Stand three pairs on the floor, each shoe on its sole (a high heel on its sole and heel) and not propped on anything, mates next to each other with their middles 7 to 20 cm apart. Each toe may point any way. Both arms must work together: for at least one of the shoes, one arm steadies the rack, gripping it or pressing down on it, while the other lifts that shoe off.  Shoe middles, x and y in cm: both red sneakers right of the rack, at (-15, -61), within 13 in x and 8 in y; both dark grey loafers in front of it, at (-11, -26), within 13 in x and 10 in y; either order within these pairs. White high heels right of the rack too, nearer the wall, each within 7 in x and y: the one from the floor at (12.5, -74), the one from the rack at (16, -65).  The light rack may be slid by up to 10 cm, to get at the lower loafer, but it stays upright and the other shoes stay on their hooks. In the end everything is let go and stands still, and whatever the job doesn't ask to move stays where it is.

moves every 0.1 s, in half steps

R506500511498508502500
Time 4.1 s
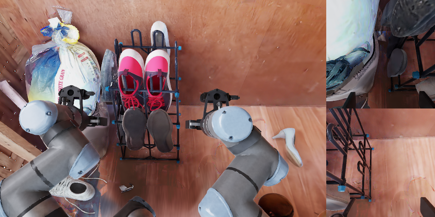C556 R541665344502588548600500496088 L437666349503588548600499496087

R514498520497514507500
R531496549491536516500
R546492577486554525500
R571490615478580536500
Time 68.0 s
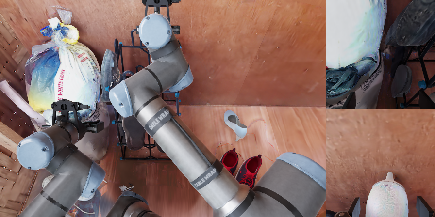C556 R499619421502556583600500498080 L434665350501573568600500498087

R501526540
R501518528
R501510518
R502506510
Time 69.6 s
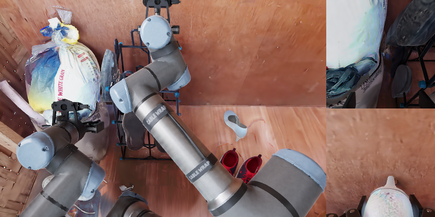C556 R499621425502554584600500498063 L434665350501573568600500498087

R501460484522500500490
R501436484522500500490
R501416484520500500490
R500390488518500499490
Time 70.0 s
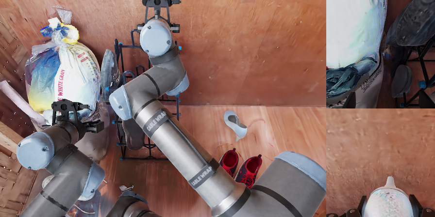C556 R499615424502547589600500498062 L434665350501573568600500498087

R500366490516500499490
R501354494514500500490
R501356496510500500490
R500382498508500501490
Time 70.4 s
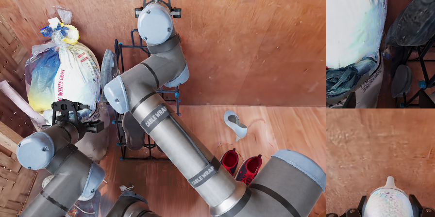C556 R500598423502541591600500498062 L434665350501573568600500498087

R500404498
R500438498
R500462498
R500480500
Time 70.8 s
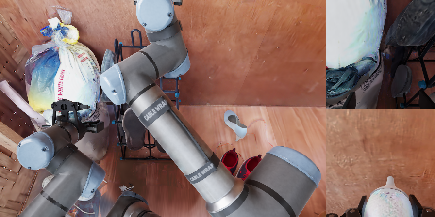C556 R500590423502539592600500498062 L434665350501573568600500498087

R500490500
R500494500
hold
hold
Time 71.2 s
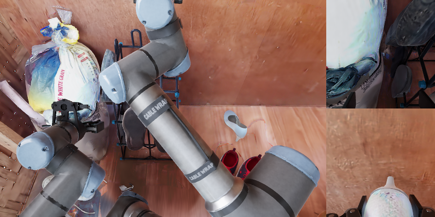C556 R500588423502539592600500498062 L434665350501573568600500498087

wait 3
R516504499
R534504498
R582506495
R627506494498502500490
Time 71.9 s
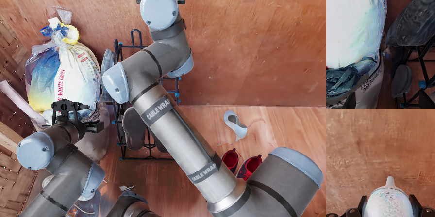C556 R504589423502539592600500498062 L434665350501573568600500498087

R669508492
R699510491496504501490
R718512490496504501490
R727512488496504501490
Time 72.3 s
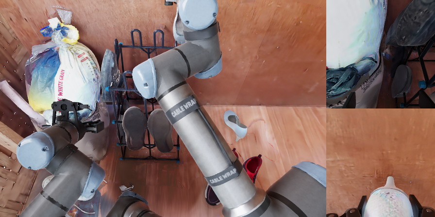C556 R526590422503541591600500497062 L434665350501573568600500498087

R718542479488504500490
R708570473480502500490
R674616461467502500490
R642656452456500502490
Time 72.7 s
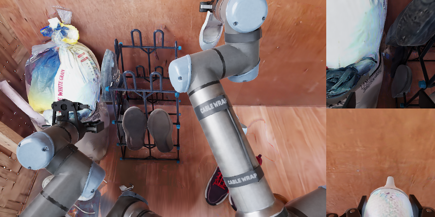C556 R551598420504548588600499495062 L434665350501573568600500498087

R614684445448498503490
R597702442444498504490
R587710440442498504490
R582714439441498502490
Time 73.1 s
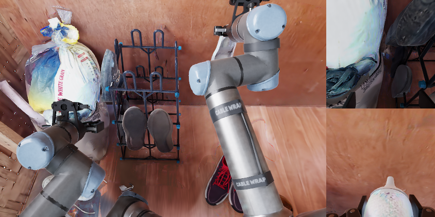C556 R563621414503566575600499496062 L434665350501573568600500498087

R577716440441498502490
R573718440443498502490
R565720444445498502490
R560726449449498501490
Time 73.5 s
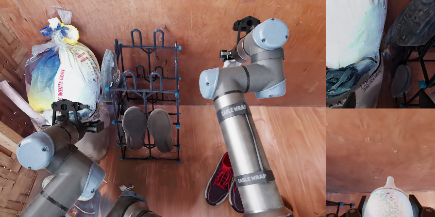C556 R572647407502582557600499497062 L434665350501573568600500498087

R549728457453500500490
R542732460457500499490
R531734468461500499490
R523734471465500496490
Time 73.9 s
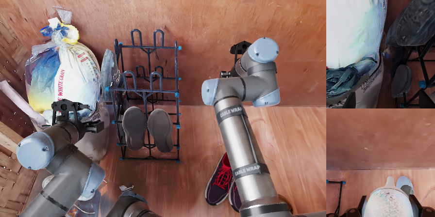C556 R577675402503591541600498498062 L434665350501573568600500498087

R516734477471500495490
R511734480473500495490
R507734482475500494490
R505734485477502494490
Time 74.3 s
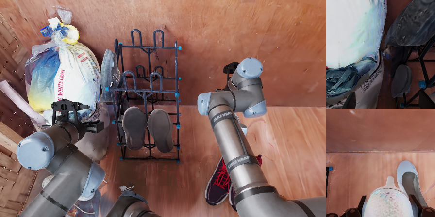C556 R579703400504595530600496498062 L434665350501573568600500498087

R503720491479502494490
R502706498481502495490
R502680520487500496490
R501660538491500497490
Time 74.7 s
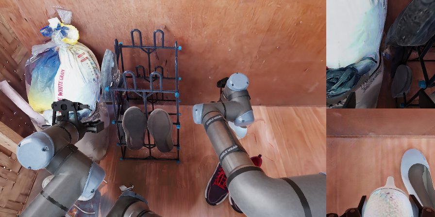C556 R579728401507597522600494498062 L434665350501573568600500498087

R501634551
R502616557
R501598553
R503586550500500500460
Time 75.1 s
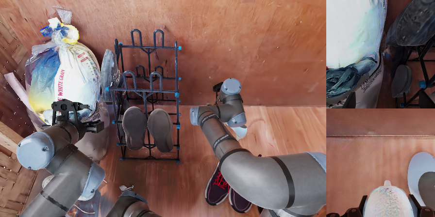C556 R579743407507598521600493498060 L434665350501573568600500498087

R501574542500500500460
R503564538500500500460
R501550530500500500460
R502540524
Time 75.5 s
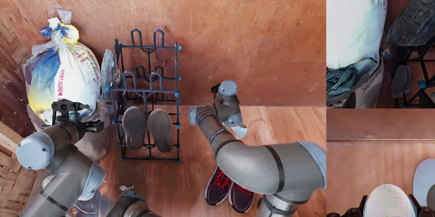C556 R579751412507598521600493499059 L434665350501573568600500498087

R503526516
R502516510
R503510506
R502504502
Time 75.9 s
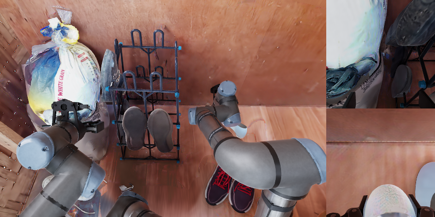C556 R579753413507598521600493499059 L434665350501573568600500498087

R502502502
hold
hold
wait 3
R498498498500500500523
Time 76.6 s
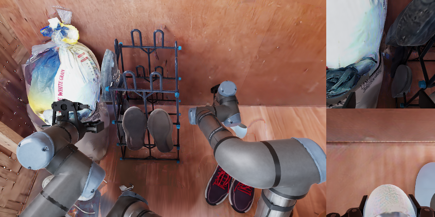C556 R579754413507598521600493498059 L434665350501573568600500498087

R498498498500500500523
R498498498500500500523
R498498500500500500523
R497486496500500500518
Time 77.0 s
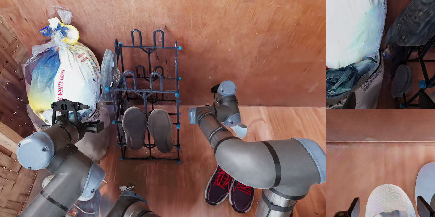C556 R579753413507598521600493499081 L434665350501573568600500498087

R497476494
R496444489
R495418483
R495402481
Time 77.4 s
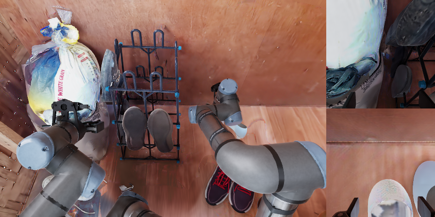C556 R579748412507598521600493499082 L434665350501573568600500498087

R494394479
R495410483
R495428485
R496452491
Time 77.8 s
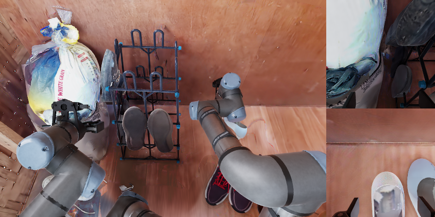C556 R578737410507598521600493499082 L434665350501573568600500498087

R499472494
R500484498
R500492500
R500496502
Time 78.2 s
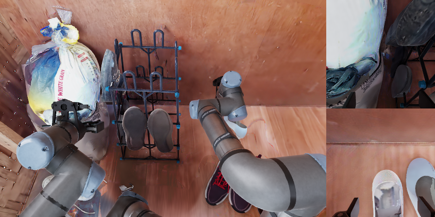C556 R578734409507598521600493499082 L434665350501573568600500498087

hold
hold
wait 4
R497490494502494502468 L500494500501494494500
R494476489505488503468 L500486500500486490500
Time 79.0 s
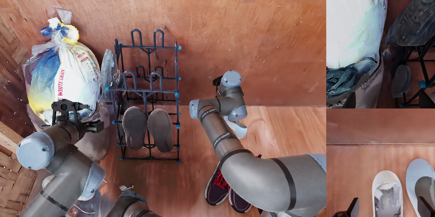C556 R578733409507598521600493499082 L434665350501573568600500499087

R484440477514470508468 L500462500498466476500
R475406464521452513490 L498440500498450464500
R465372451529436517483 L498412498497424448500
R457348443534424520500 L498388498494404434500
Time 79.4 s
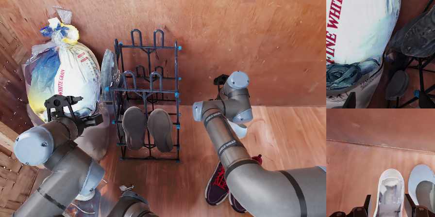C556 R575726407500596527599496512050 L434660350499574567598489514087

R444342435539416524500 L499370496494390422500
R433342433541412527500 L499358496493380416500
R416356430542412531500 L499352494494374412500
R402370430542412533500 L499350494494370410500
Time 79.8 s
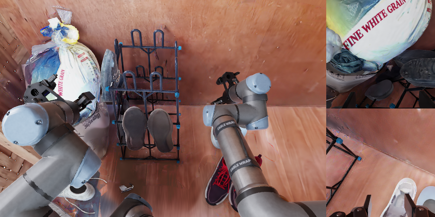C556 R567705398475589539587502550050 L434643349493578563568458560087

R382392430543414537500 L501350496494368408500
R366410430544416541500 L504350497494366408500
R350432431543418545500 L518358511497364405477
R340450433539420548500 L532368523500362407477
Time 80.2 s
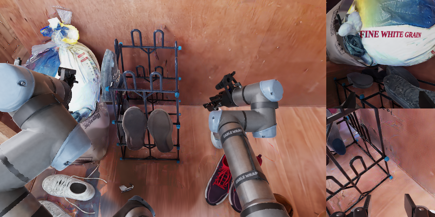C556 R551694390447575539563504577050 L434626349491582556511445582087

R349464440534430545500 L558388542506360408477
R360474446529438539500 L580404563510358409490
R391484458522452531500 L602418579514354410492
R417490468516464523500 L618428595518348409500
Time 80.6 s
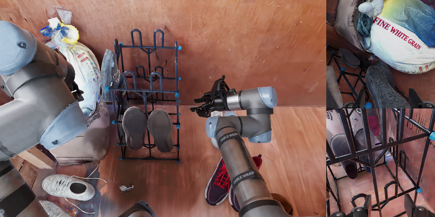C556 R534690384426560531540502592050 L440615354491584553456449573064

R447494479511478516500 L626436602519350413500
R469498487508486509500 L628440605521352415500
R482500493503492506500 L623448600520364421500
R491500495 L616452593520374429500
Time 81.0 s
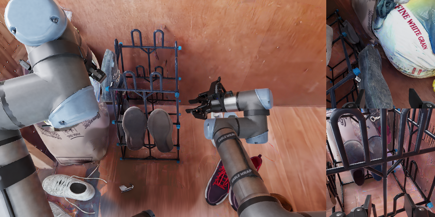C556 R530689382421555528533500594050 L450610362489584553418462543064

R495502497 L602460579518394440500
R497502496 L583468565514416453500
L559478544510442468500
L535488526507466481500
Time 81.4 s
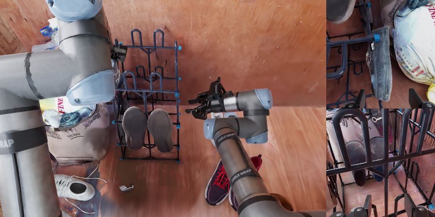C556 R529689382421554527532500595050 L459607370487584553403478510064

L519494513504482489500
L509496506501492496500
L505498503
hold
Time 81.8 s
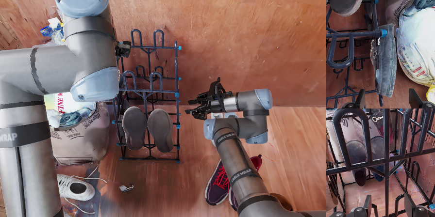C556 R529690382420554527532501595050 L461606371486583553402482502064

hold
hold
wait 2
R489506506 L495514507
R475514510 L490528514
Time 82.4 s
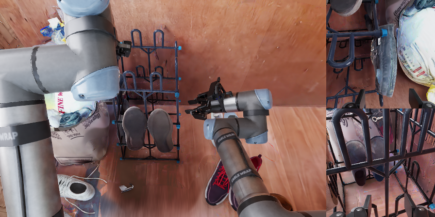C556 R529690382421554527532501595050 L461606372486584553402482502064

R460524515 L486548523
R449534519 L481562532
R445538520 L484566533
R444538518 L484564535
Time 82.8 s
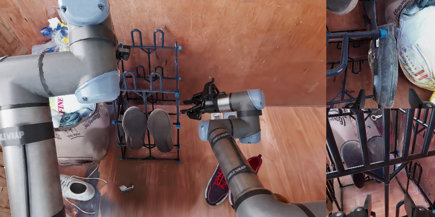C556 R523693384421554527532500595050 L460613375486584553402482502064

R446536518 L486562535
R450536517 L488558535
R458530514 L491550528
R464526513 L492540524
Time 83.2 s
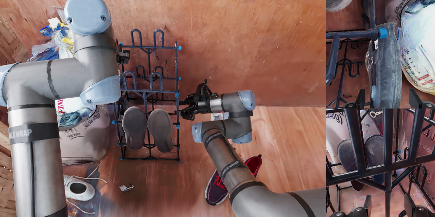C556 R517697386421554527532500595050 L458620379486584553402482502064

R475518509 L495528517
R485512505 L496518511
R492506503 L497510507
R496504501 L499506504
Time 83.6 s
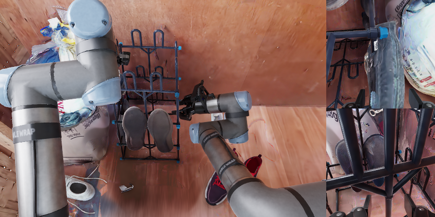C556 R515699387421554527532500595050 L458622380486584553402482502064

R498502500500500500460 L498504502500500500460
R500500500500500500460 L498504502500500500460
R500500500500500500460 L498502500500500500460
hold
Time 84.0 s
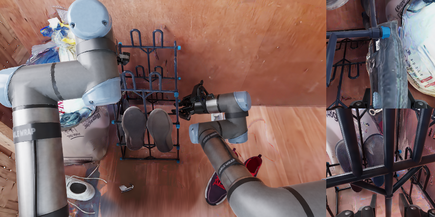C556 R515699387421554527532500595027 L458622381486584553402482502049

R500500500500500500466 L498500500500498500460
R500498500500500500481 L500500500500500500460
R500498500500500500490 L500500500500500500460
R500498500500500500490 L500500500500500500460
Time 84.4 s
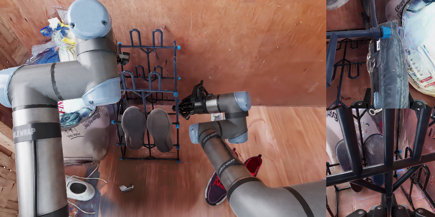C556 R515699387421554527532500595009 L458622381486583553402482502048

R500500500500500500491
hold
L500488498
L500476498
L500456498
L502438500
L502414500
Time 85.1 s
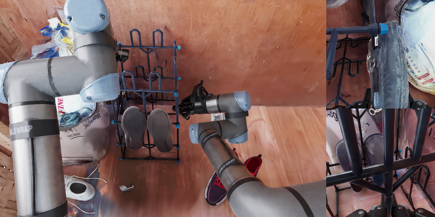C556 R515699387421555527532501595009 L458618381486584553402482502048

L504396499
L504378499
L506368499
L496366499
